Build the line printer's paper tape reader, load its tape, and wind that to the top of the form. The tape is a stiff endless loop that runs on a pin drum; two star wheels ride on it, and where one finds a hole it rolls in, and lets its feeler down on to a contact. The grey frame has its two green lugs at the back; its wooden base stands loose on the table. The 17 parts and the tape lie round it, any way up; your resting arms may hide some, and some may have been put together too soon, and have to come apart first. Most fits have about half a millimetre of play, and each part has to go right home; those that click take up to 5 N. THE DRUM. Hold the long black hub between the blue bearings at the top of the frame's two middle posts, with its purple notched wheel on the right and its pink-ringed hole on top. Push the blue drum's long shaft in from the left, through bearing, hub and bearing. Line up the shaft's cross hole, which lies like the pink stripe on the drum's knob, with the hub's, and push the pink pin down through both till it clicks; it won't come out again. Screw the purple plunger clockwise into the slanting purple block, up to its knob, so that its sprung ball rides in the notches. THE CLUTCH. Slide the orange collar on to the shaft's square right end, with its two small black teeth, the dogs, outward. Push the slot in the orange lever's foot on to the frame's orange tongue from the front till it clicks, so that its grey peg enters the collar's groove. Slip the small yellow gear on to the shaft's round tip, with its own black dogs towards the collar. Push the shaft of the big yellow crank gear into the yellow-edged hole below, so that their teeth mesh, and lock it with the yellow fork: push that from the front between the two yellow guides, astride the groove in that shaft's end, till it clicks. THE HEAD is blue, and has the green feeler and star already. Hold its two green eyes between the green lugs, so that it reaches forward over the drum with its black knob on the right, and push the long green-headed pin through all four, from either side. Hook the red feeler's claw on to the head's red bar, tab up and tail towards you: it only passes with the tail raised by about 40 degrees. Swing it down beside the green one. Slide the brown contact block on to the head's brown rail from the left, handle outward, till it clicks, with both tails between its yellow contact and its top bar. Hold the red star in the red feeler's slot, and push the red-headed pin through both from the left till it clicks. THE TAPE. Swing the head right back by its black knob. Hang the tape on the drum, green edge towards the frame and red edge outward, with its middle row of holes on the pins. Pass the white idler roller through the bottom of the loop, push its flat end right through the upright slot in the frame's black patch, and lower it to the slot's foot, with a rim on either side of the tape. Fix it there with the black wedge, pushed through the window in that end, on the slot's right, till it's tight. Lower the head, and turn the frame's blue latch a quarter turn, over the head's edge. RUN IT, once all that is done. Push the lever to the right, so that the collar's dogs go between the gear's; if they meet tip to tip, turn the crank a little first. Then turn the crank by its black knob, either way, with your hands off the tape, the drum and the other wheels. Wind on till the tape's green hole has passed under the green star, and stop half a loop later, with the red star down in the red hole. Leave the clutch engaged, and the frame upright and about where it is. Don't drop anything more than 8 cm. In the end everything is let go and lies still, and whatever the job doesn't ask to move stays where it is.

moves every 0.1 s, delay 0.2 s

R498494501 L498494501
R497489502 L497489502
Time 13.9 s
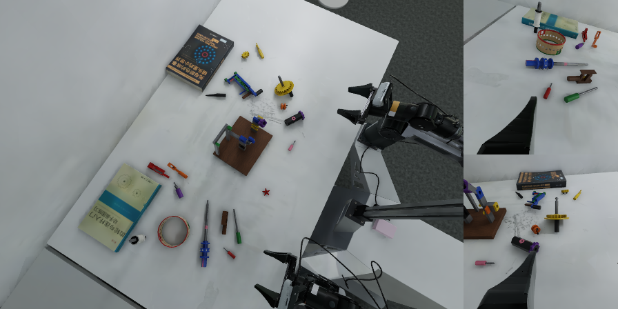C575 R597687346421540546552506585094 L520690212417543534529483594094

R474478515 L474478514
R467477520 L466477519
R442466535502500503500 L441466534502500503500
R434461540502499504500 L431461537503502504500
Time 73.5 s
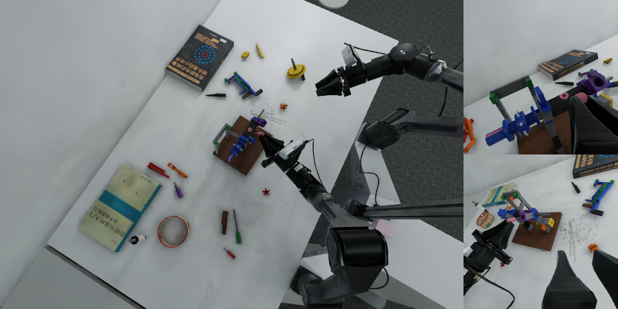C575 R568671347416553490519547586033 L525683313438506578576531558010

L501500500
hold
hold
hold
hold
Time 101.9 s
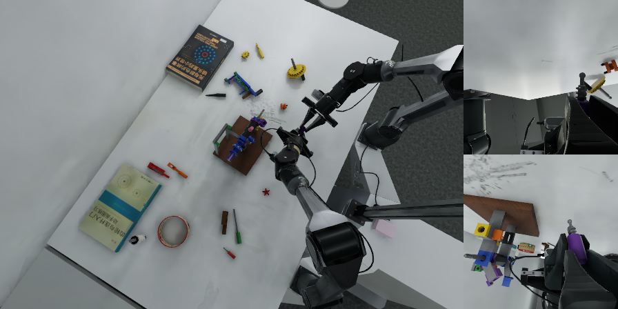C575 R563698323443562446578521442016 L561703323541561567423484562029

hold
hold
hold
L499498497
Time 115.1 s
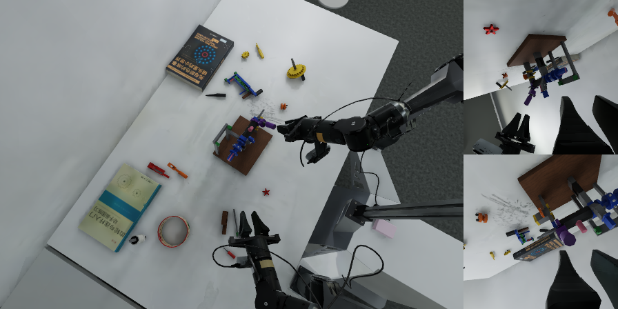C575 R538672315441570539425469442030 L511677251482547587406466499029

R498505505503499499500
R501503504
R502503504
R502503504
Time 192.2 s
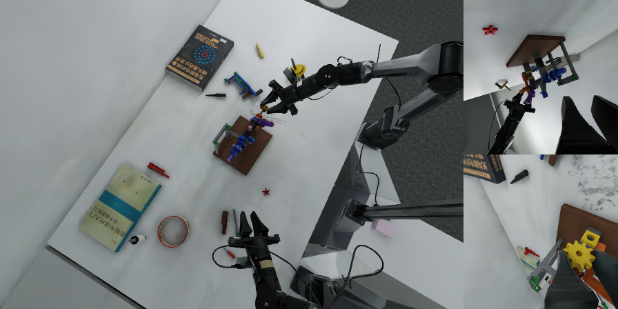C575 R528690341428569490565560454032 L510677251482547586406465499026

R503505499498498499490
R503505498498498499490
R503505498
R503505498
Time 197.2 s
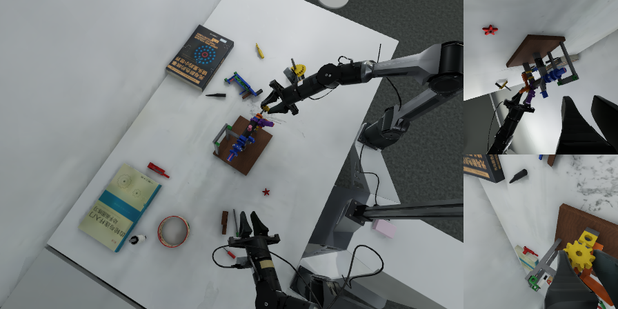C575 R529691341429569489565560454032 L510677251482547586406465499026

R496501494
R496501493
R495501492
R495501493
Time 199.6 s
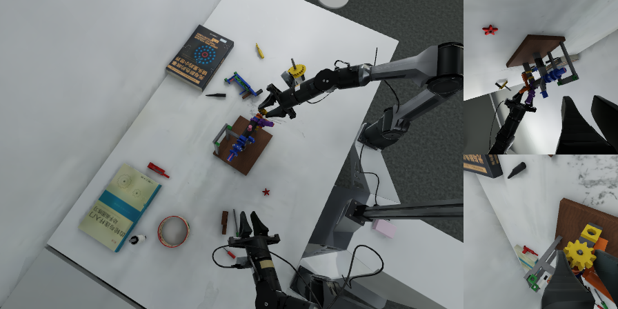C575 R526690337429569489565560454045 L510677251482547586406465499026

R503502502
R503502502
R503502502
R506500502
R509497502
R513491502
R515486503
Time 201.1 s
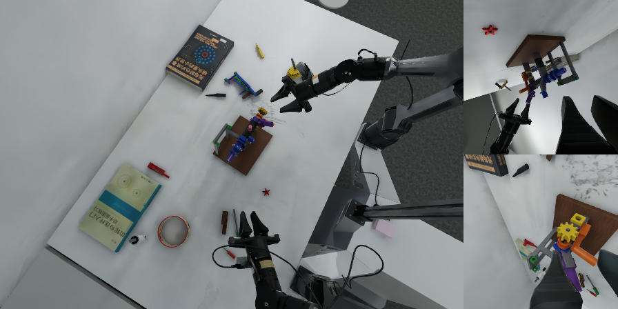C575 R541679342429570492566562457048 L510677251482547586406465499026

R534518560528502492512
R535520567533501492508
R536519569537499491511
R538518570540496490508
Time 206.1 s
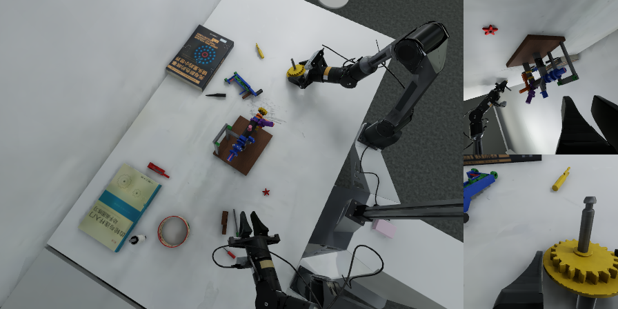C575 R565715394434557549560501580079 L510677251482547586406465499026

R501500500500500500489
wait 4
R500492500 L502501502498504502500
R500483502 L504502505497507504500
R498470500 L508502509494514507500
R495460499500498501490 L510503512492519510500
R486458484502490500490 L513504515490526514500
R478461470504482497490 L517506517489531516500
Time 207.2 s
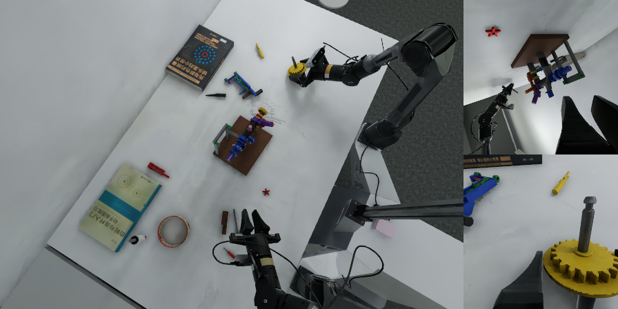C575 R565709394434557548559501580079 L512677254488550586409460511026

R471472450508473494490 L520507517489536518500
R467480438511467493490 L521508517488539519500
R469488429512463493490 L520509515489540521500
R473493426513461493490 L519510514489540521500
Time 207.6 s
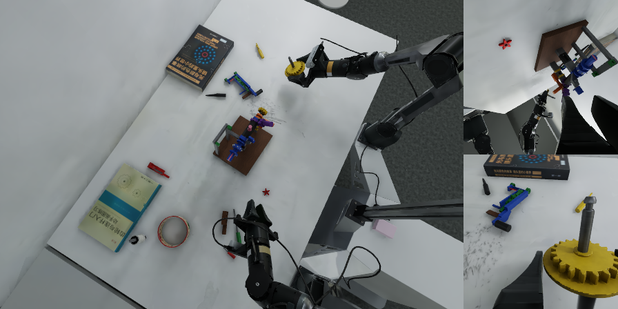C575 R556700381426558533537493593079 L518678260507559580429447546026

R480497423513460493490 L518512512490540521500
R486500423513460494490 L517512511490541521500
R492501425512462495490 L514513510491541521500
R496502428511463496490 L512513510491541521500
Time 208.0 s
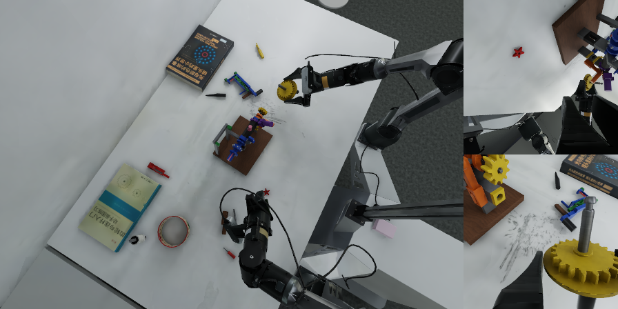C575 R548700352422563502485478596079 L524681265526573564476441577026

R499501435509467498490 L510514509492537519500
R501500441507470499490 L509515509493535518500
R501500441505471499490 L508517509494529515500
R501501438503470499490 L507519510495524512500
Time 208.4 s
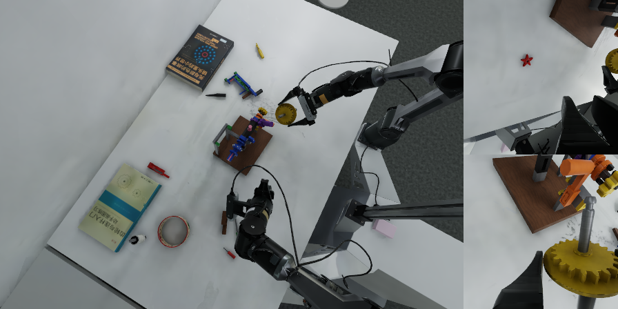C575 R548702331428567479449471581079 L528685269532583546521447582026

R498502435499472499490 L506520509497515508500
R497505434495473497490 L503519508498507505500
R493505441491479496490 L499513506499503503500
R491504447488484496490 L498509502
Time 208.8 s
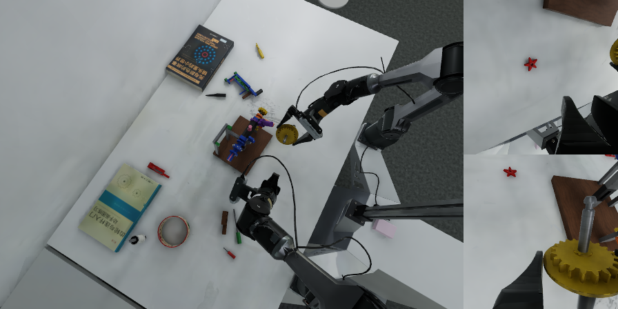C575 R548703313438568460428471563079 L532690272534586538538451579026

R487503453486490495490 L498506500
R485503456484493495490 L498504499
R481503456482496494490 L498504499
R479503454480497493490 L498504499
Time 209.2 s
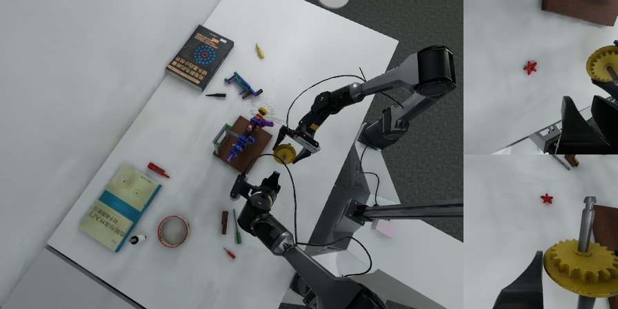C575 R545706296450564442417483553079 L532691272533587537538451578026

R479503456480498493490 L498504499
R481502459481499493490 L499503500
R485501468485500494490
R488500475488500495490
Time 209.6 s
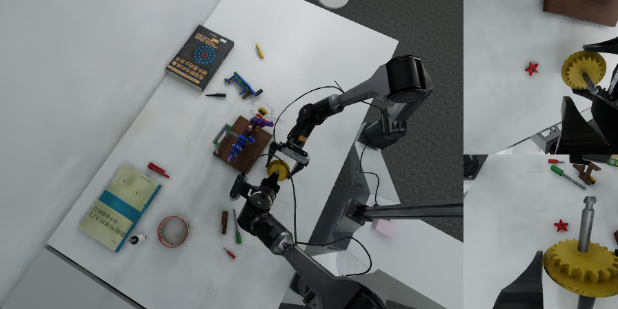C575 R539709281458554427414503551079 L531692272533587537539452579026

R492498486492500497490
R495496493495501499490
R497495497
R497495498
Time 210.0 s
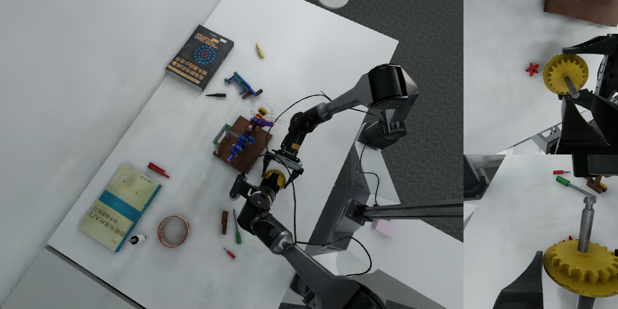C575 R537710277461550423414509550079 L531692272533587537539452579026

R498496498
R498496498
R499496498
R499497499
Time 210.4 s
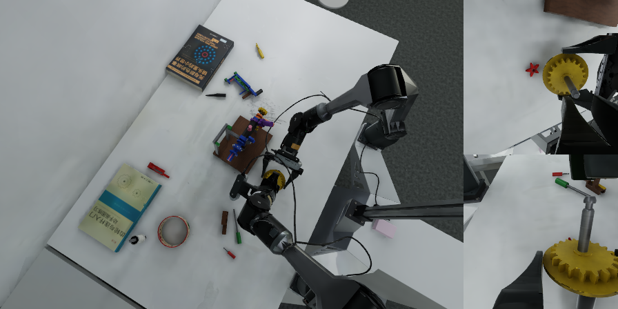C575 R536710277460549423414510551079 L531692272533587537539452579026

R499498499
hold
hold
hold
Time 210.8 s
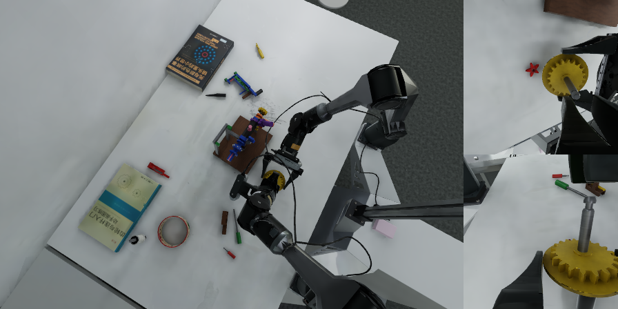C575 R536709276460549423415510551079 L531692272533587536539452579026

hold
L502506503
L504513506501500501500
L505517508
L506517509
L504511509
L504509508
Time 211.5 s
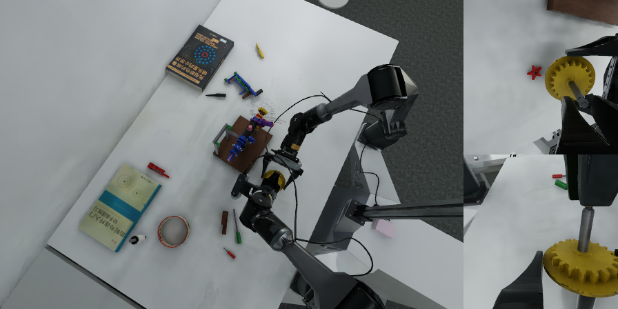C575 R536709276460549423415510551079 L533698274532588536541453579026

L504507507
L504507506
L504507506
L503505505
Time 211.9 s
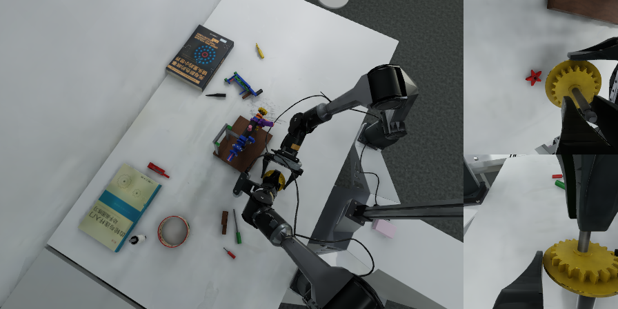C575 R536709276460549423415510551079 L534701275531588536541453578026

L503504505
L503504505
L503504505
L502502504
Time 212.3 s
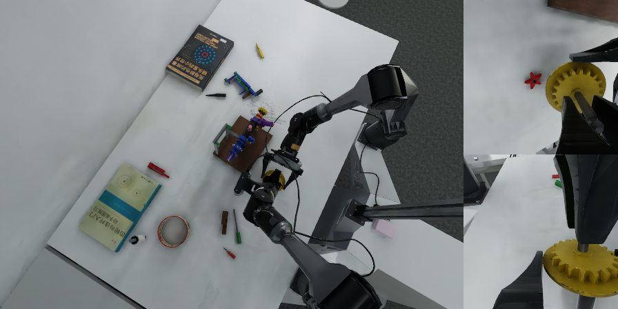C575 R536709276460549423415510551079 L535703276531588536541453578026

L501500503
L501499502501500500474
L501498502501500500474
L501498502502500500487
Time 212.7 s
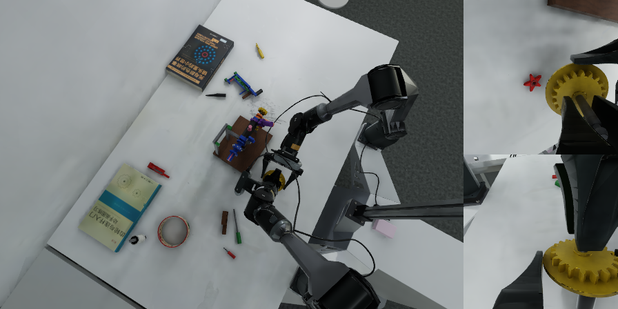C575 R536709276460549423415510551080 L535704277531588536541453578014

L499499500501500500492
L499499500501500500492
L500499500500500500492
hold
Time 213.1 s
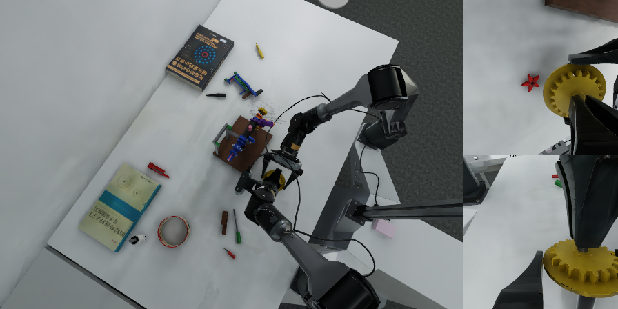C575 R536710276460549423415510551080 L535704277532587537541452578010

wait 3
R500500500500500500514
R500500500500500500513
R500500500500500500509
R500502501
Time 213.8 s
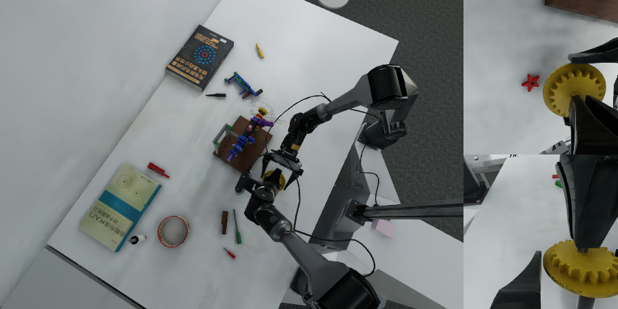C575 R536709276460548422414510551091 L535704277532587537541452578010

R500503501
R501503501
R502501504
R504499507
R506497510
R509497512
R510498511
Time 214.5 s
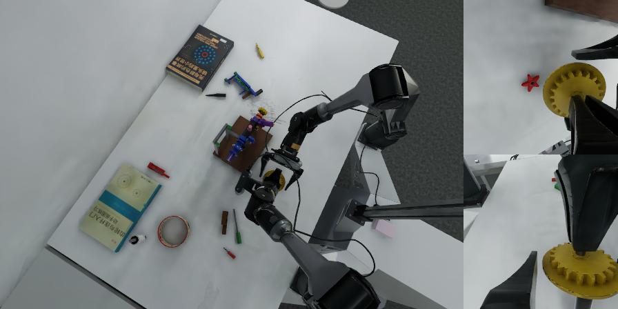C575 R536707277458548423415509552091 L535704277532587537541452578010

R509499507
R509500505
R509499505
R509499506
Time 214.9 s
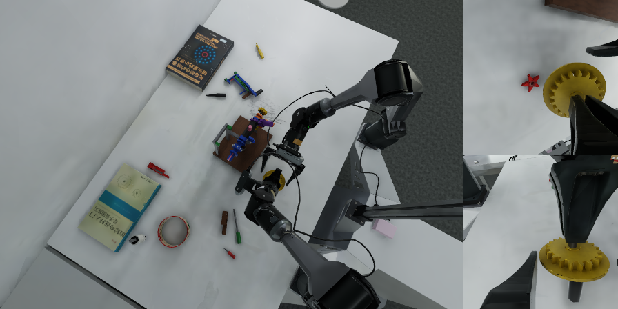C575 R537706280458548423415509552091 L535704277532587537541452578010

R509499507
R509499507
R508501505
R507502502
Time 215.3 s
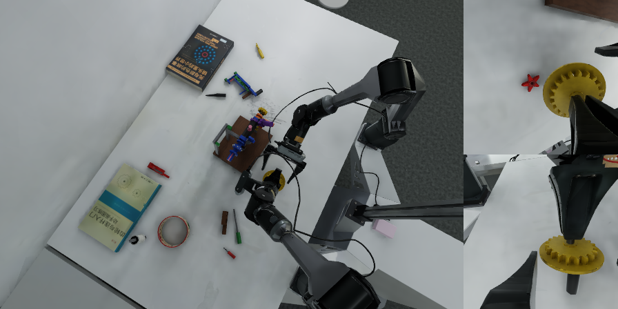C575 R538704282458548423415509552091 L535704277532587537541452578010

R507503500
R506503500
R506503500
R506502500
R505502500
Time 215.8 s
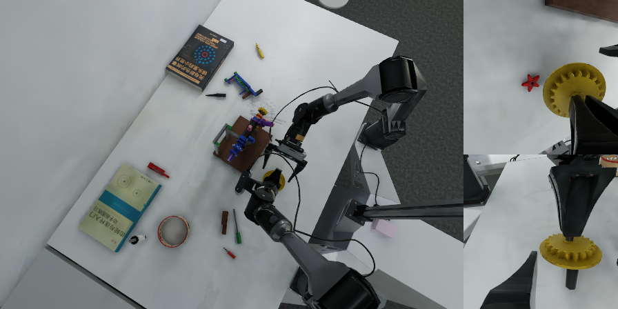C575 R539705283459548423415510551091 L535704277532587537541452578010

R503501500
hold
hold
hold
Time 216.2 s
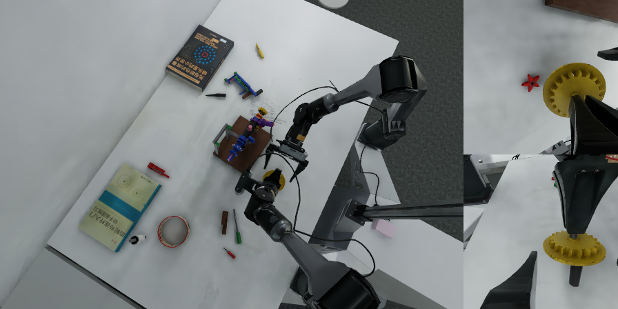C575 R540705283460549422414510551091 L535704277532587537541452578010

R501498503
R502496506
R503494508
R504494509
R504494508
R504494509500499501500
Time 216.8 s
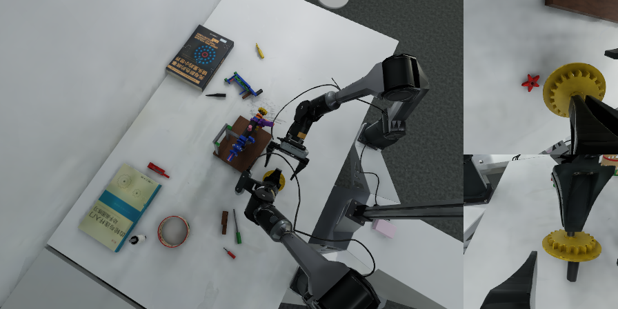C575 R541703285459548422414510551091 L535704277532587537541452578010

R504494508
R504494508500500501500
R503493508501501501500
R502492508
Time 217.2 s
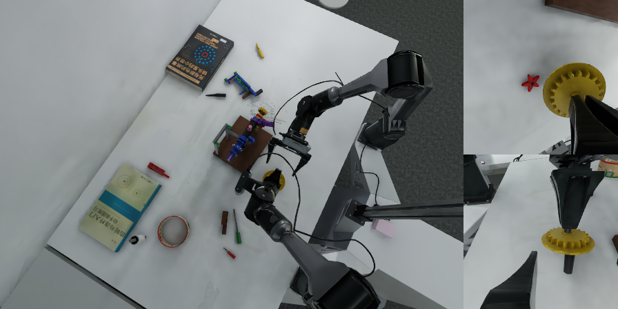C575 R542701288459548422414509551091 L535704277532587537541452578010

R501491507502502501493
R500491506503503501493
R498491505503504501492 L502500502501497497492
R496492506504504501495 L504499503501495494492
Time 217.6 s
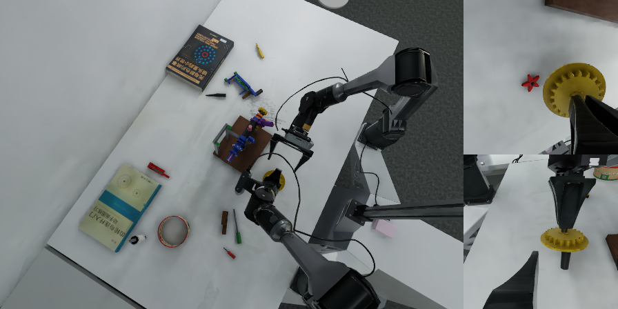C575 R543697290457548424415507552084 L535704277532587537541452578010

R495493506505505502493 L507497505501490490492
R494493505505505502495 L508496507502486487492
R494493504505505502493 L510495509503481482492
R493492503504506502495 L510494511503478479492
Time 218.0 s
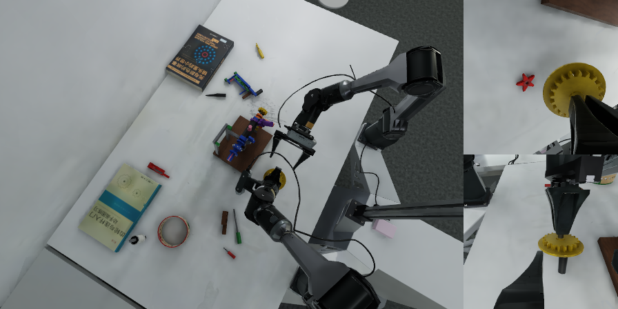C575 R542694292453550427417503556076 L537702279534584542530448580010

R493491502504506502493 L508490513504474476492
R493491502503506502495 L506487515505471473492
R492489502503507502493 L502487515505471472492
R492488501503507503495 L499485515505472473492
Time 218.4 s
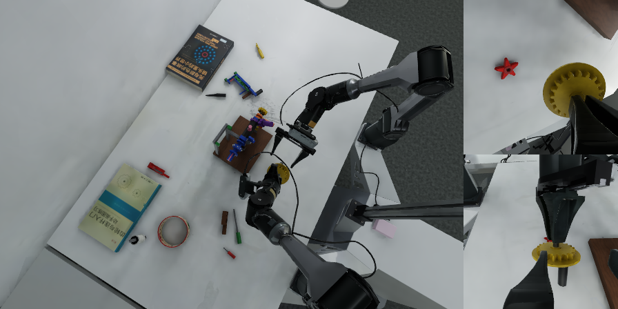C575 R541691292449551431419499559068 L539700283539575554499442582010

R491486501503508503493 L497486513504476476492
R491485501503508503495 L497488511504479479492
R491482502502509504493 L497491507503484483492
R490480502502510504495 L498493505503487486492
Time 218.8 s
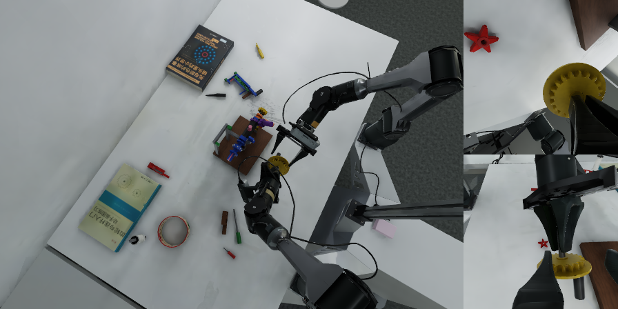C575 R539686292444551435423494563060 L537695288538563568463443573010

R490475502502512505493 L498495503502490489492
R491472502501513505495 L499495502502492490492
R492465503500515507493 L500497501501495493492
R494460504499516507495 L501498500501497495492
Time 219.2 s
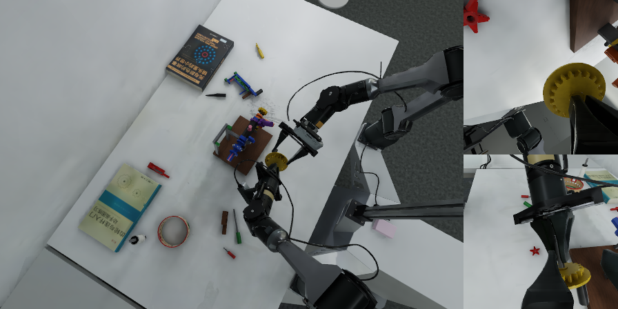C575 R537677292433549443431487571050 L535694290535557574448447567010

R498449505496519509493 L502498499501499496492
R501441507494522510495 L502499499501499497492
R506432512489525511493 L502499499501499497492
R511428518486527511495 L502499499
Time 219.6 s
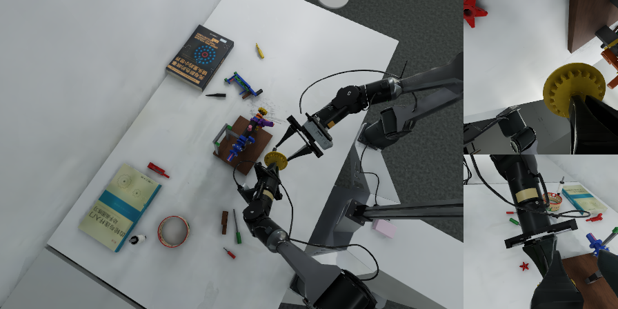C575 R537659292419538455446482582041 L535693290535557575446447565010

R520419532478531510493 L502499500
R527412544471534510500
R526425545471530507493
R522444541474524504500
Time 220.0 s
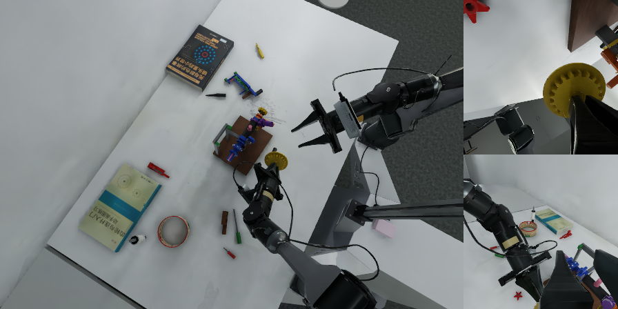C575 R544633301404518478477498597033 L536693290536556575444448565010

R522455543472521500494
R525454547468522498500
R522450547463519495500
R517451544461516492500
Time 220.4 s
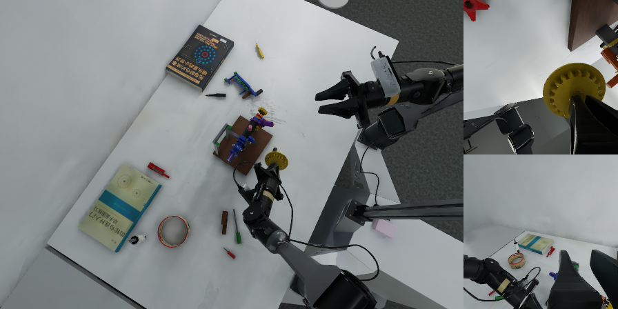C575 R551617313401511495498526597026 L536693290536555575444448565010

R503488516466505484500
R490524487470494478500
R483559470480488474500
R481576465487487472500
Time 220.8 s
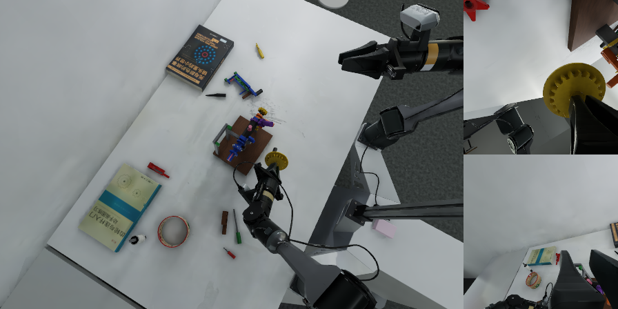C575 R554609322403524498514563576026 L536693290536555575444448565010

R488581467493488474500
R493584468496489474500
R499584468498489475500
R504583468498489475500
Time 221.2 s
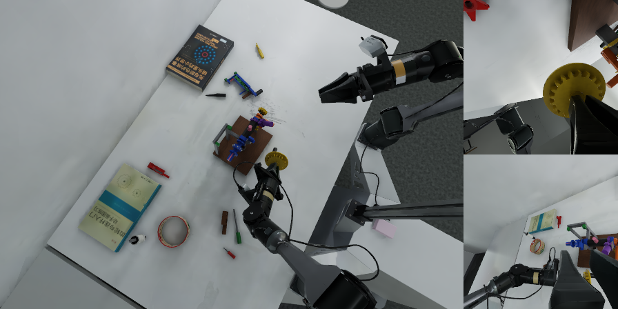C575 R550634313414548485524565572026 L536693290536555575444448565010

R508583469499489476500
R512580469499490477500
R510575471499491479500
R506569473499492483500
